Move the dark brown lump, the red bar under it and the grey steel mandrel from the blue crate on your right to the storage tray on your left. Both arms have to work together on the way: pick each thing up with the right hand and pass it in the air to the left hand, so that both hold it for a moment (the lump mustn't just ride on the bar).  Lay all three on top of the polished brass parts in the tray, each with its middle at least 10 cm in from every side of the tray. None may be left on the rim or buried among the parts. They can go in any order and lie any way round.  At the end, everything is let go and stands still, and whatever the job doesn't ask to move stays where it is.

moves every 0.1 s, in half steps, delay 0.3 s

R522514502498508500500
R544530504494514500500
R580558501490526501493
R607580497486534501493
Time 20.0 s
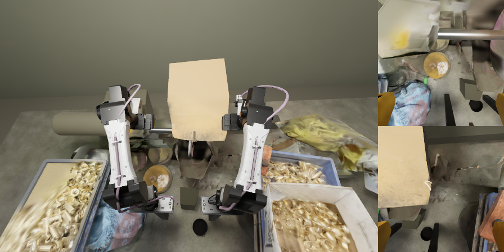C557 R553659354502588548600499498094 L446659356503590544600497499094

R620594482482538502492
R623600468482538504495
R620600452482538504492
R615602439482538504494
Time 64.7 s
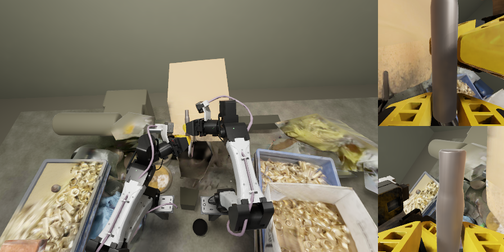C557 R497651347412536531547566559035 L501660339583514554548431445021

R588476507512542495509 L392434541508446523490
R568480504508536495505 L367438551506436529490
R540490503504522496500 L348458547499434532490
R524500504498514496500 L340470539493440532490
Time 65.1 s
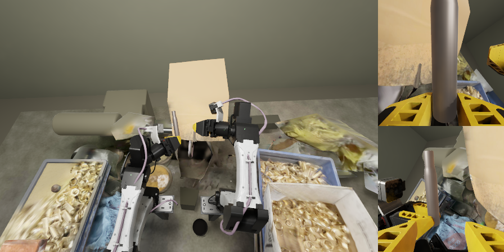C557 R509648346416535542554568550044 L488661342569525568561429464021

R514504505498508498500 L340474521493448532490
R512504505498508496500 L343474509491454531490
R512504503498508496500 L350476495492462529490
R512504503498508496500 L352478490490468529490
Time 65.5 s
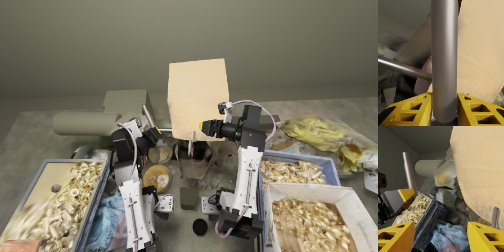C557 R514645346421534551559566547047 L461660350532540586577436500021

R512504503498506496500 L353484482488472527490
R508506503498504496500 L356488476486474525490
R506504502 L356492466486476523490
R502504500 L355492462484476521490
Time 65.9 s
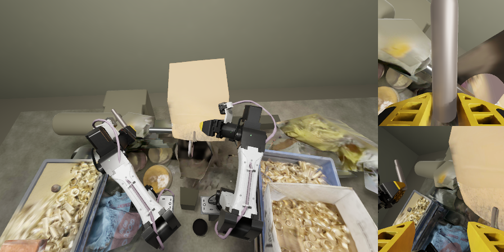C557 R515645347422534552559566546047 L433662349501554584577445533021

R502502500 L355498454480476518490
L358502448479476516490
L361506438479476512490
L361508432479476510490
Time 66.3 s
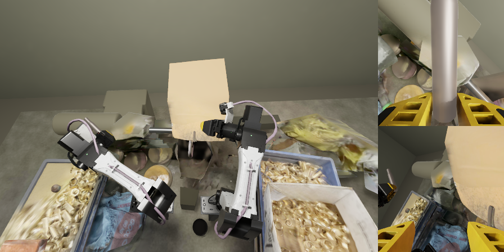C557 R515646347423535553561566545047 L407666343482564575570455556021

L364512424477476508490
L366514419477476506490
L373516409476476504490
L376520403476476502490
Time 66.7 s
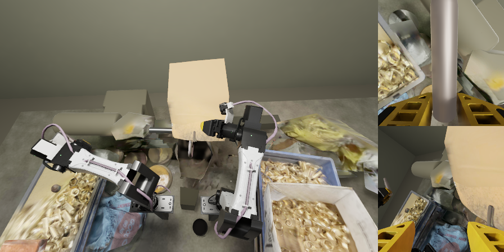C557 R516646347423536553561565545047 L383672333468573560559465573021

L384524396476476500490
L389526388476476498490
L400530379476474496490
L404532374474474494490
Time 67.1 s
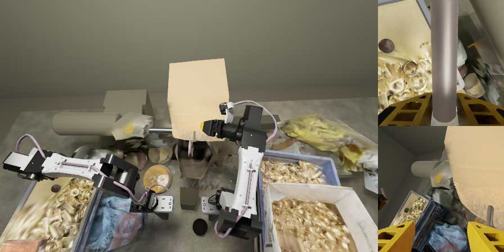C557 R516646347423536553561565545047 L361679317462582543544476586021

L419536367475474490490
L427540361477476488490
L443550361479476488490
L453556362479478488490
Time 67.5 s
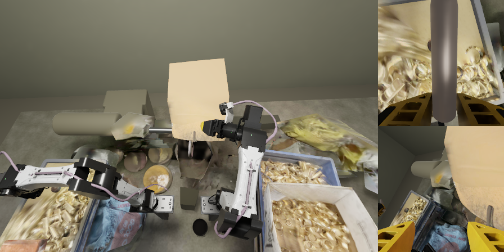C557 R516646347423536553561565545047 L345688298462589524527486595021

L473574391485484489490
L483586420489490491490
L492596457494496498490
L503610482
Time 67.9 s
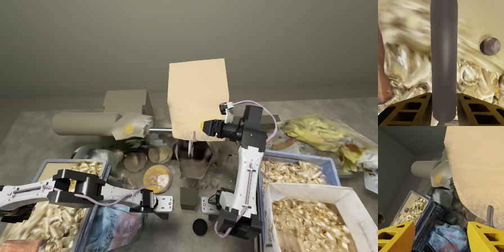C557 R516646347423536553561565545047 L336700276469595508512496599021

L514612495501502492490
L514604499503502490490
L512576499503502492490
L508554499
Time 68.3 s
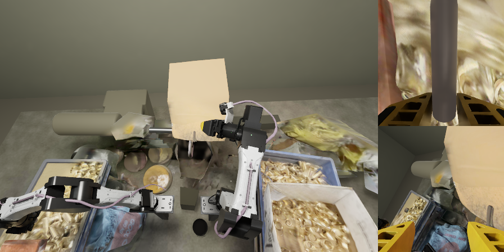C557 R516646347423536553561565545047 L333715269468595502507501600021

L506540499
L506538499
L508532499
L510526499
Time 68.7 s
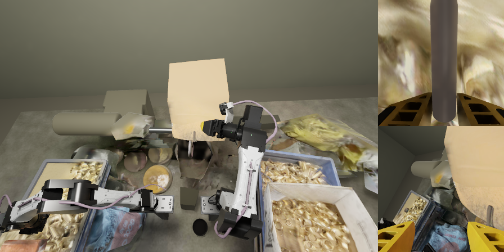C557 R516646347423536553561565545047 L334727268470595502507500600021

L510526499
L510526499
L510526499
L510526499
L510526499
L510526499
L506512500502502498520
L500500500500500500520
L504500500500500498515
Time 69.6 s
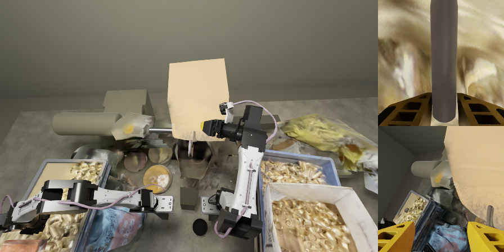C557 R516646347423536553561565545047 L334728268469595502507501600021

L506502500
L512484499
L514466499
L518434500
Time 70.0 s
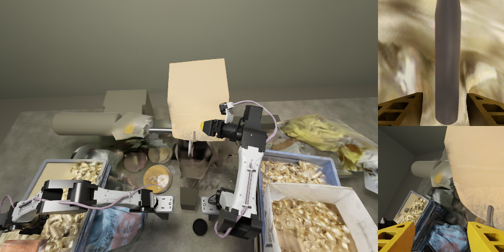C557 R516646347423536553561565545047 L333728268467595501507501600039

L512402499
L502362496499502508500
L498346496499502510500
L497354494501502510500
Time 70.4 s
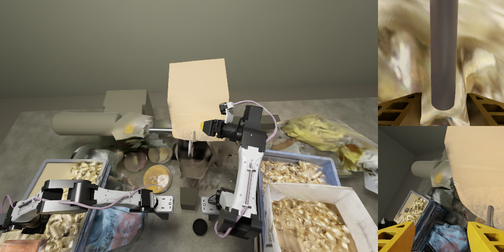C557 R516646347423536553561565545047 L337726269473596502507500600039

L499368494501502508500
L500392494
L501410492
L503436492
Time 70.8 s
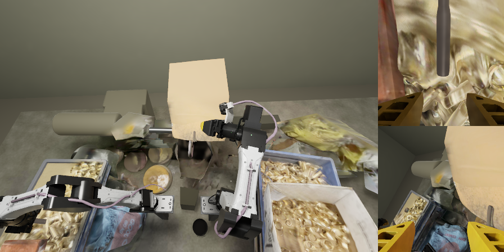C557 R516646347423536553561565545047 L337706269472596502507500600039

L503456492502502500500
L505478492
L503496492
L504512494504502494500
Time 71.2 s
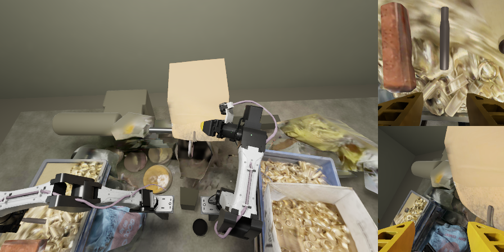C557 R516646347423536553561565545047 L337691269469595502508501600039

L506514495505502492500
L506514495505502492500
L504514494504502494500
L502512498
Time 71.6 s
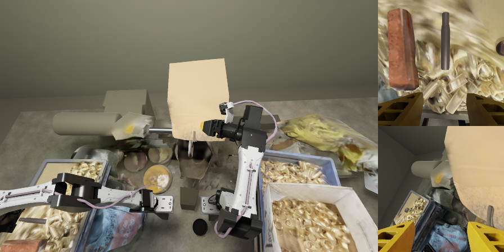C557 R516646347423536553561565545047 L336688269468595501508501600039

L502508502
L502504504
L502504504
hold
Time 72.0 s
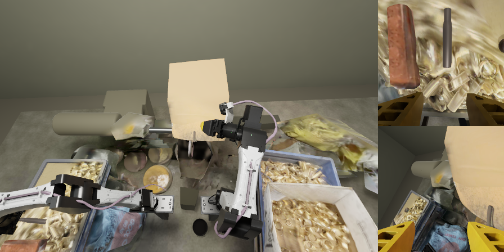C557 R516646347423536553561565545047 L337689267470595502508501600039

hold
hold
hold
hold
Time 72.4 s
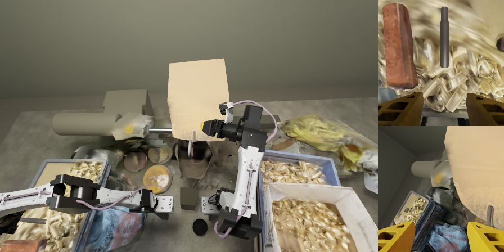C557 R516646347423536553561565545047 L337690268470595503509499600039

hold
hold
hold
hold
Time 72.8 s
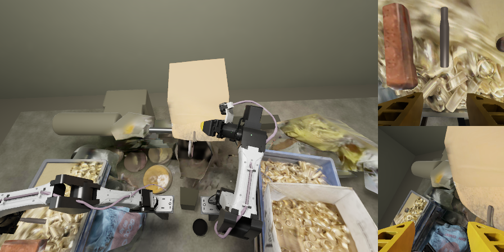C557 R516646347423536553561565545047 L337690268470595504509499600039

hold
hold
hold
hold
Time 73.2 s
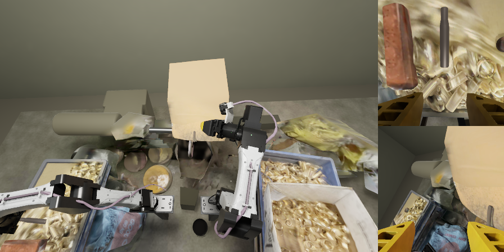C557 R516646347423536553561565545047 L337690268470595504509499600040

hold
hold
hold
hold
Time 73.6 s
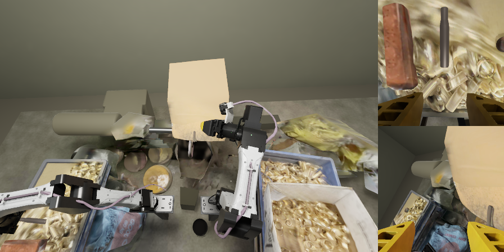C557 R516646347423536553561565545047 L337690268470595504509499600040

done
